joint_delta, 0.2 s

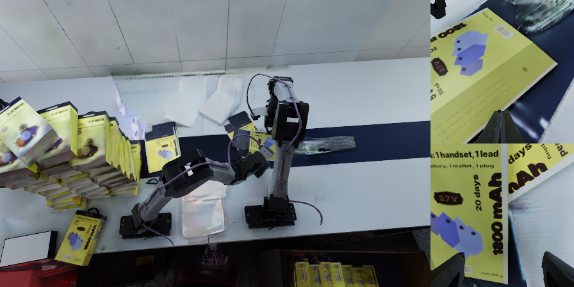R joints -10 135 110 -77 0 -87, 398 -316 52, -20 3 -98, 96 -21 -20, 60. L joints -69 129 70 22 -14 -10, 236 -259 40, 50 -64 -58, -79 -61 -1, 0. Camera -145 -22 968, 46 -3 -89, -8 -100 -1

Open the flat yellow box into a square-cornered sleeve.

R498498497491496494499 L501501501502499500500
